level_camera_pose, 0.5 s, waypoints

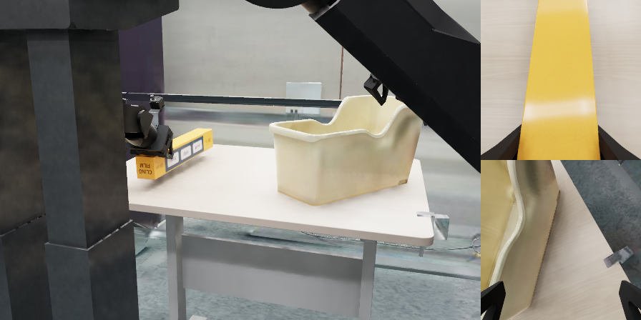R 308 128 877, 23 74 63, 71 31 -63, 89. L -194 277 1129, 26 64 73, 94 0 -33, 48. Camera 342, 0 25 97, 100 0 0
R577532469523574563571531437089 L452569532526564573594500467048

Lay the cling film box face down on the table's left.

R577532469523574564571532437090 L449575532525566571595499468080
